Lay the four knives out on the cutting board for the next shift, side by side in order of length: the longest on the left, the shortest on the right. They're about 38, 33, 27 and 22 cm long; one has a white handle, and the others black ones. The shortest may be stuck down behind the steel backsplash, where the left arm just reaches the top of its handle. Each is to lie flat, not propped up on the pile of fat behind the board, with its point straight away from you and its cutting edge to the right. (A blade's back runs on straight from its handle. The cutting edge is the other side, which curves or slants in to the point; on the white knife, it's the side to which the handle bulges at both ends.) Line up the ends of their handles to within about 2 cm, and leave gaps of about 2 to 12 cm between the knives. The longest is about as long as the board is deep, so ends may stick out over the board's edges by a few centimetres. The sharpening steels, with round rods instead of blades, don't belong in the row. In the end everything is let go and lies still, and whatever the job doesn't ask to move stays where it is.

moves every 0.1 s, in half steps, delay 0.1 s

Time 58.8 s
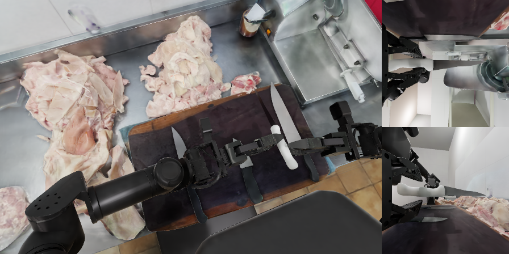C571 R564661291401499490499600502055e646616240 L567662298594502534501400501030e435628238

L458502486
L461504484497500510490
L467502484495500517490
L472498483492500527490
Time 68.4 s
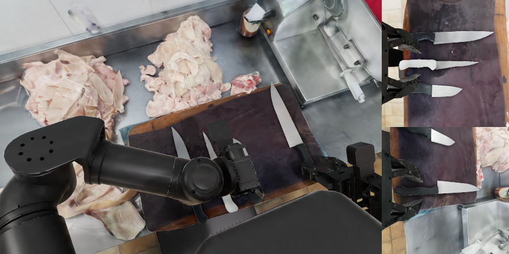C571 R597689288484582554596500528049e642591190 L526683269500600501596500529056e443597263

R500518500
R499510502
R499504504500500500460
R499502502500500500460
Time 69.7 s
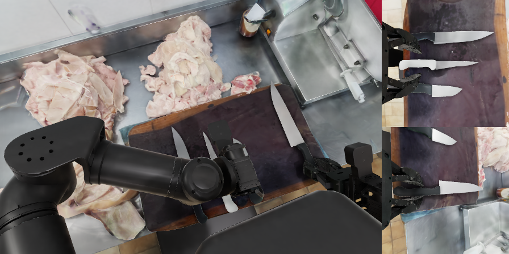C571 R596689288484583553596500528027e643590192 L526683268500600501596500529056e443597263

R501466502e506470500
R501470502e508470502
R500476500
R500486500
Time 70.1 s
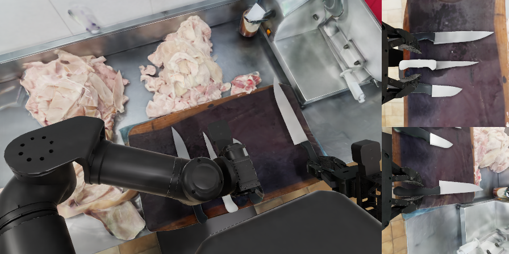C571 R597683288484583554596500528027e643586191 L526683268500600501596500529056e443597263

R499492502
hold
hold
hold
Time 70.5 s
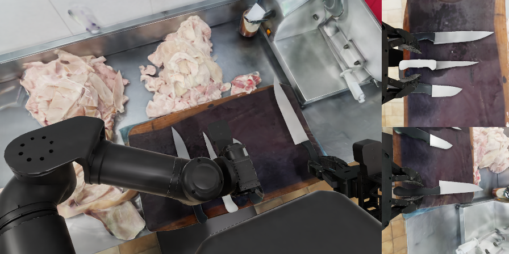C571 R597682288484583554596500528027e643585191 L526683268500600501596500529056e441597262

L501498502502500492500
L501494502505500483500
L498490506510498474500
L500486508511498468500
L497484510510500465500
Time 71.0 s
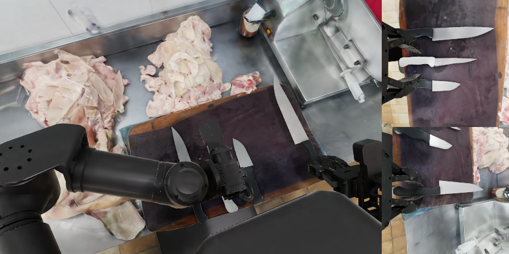C571 R596682288484583554596500528027e643585191 L527681270515599507594484529056e434597258

L497480512511500464500
L496480515511498464500
L496480515511498464500
L495482517512498466500
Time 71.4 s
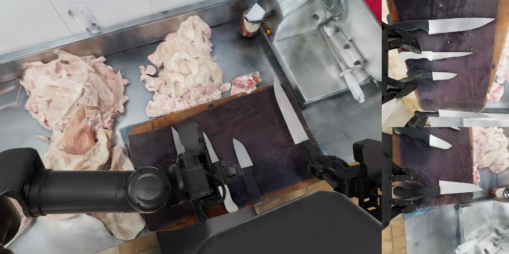C571 R596682288484583554596500528027e643585191 L528676273541590515586457526056e419597245

L494484515512496466500
L496484513510498465500e461512428
L494486515510498465500
L493486525511496464500
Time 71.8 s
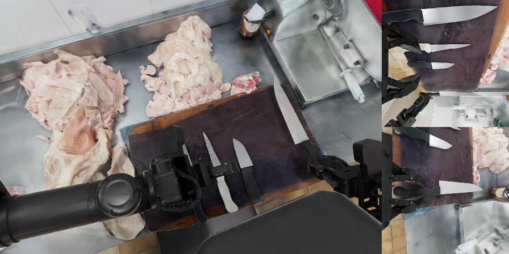C571 R596682288484583554596500528027e643585191 L529671277566572523569431520056e410599230

L491488522510498465500
L489490522510498467500
L491488522510498465500
L493490523510498465500
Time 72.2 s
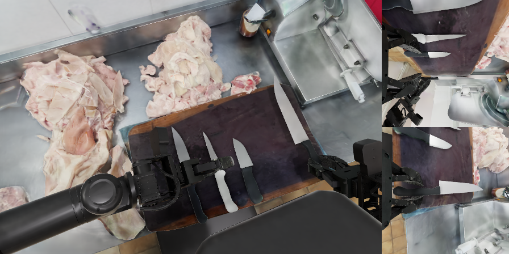C571 R596682288484583554596500528027e643585191 L529667280580553528550415515056e407600223

L493492523510498465500
L493494523510498465500e508532488
L493496523512498466500e512536493
L495498517508498473500
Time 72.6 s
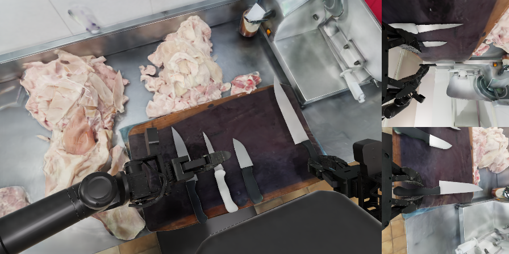C571 R596682288484583554596500528027e643585191 L529663285591527531526404507056e408604221

L497502512506498479500
L499500512506500481500
L497504510504500485500
L497504510504500485500
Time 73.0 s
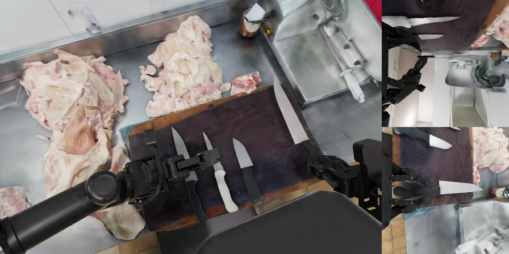C571 R596682288484583554596500528027e643585191 L528662287594509533509400502056e410609222

L498502508505498483500
L498506506503498490500
L499508502
hold
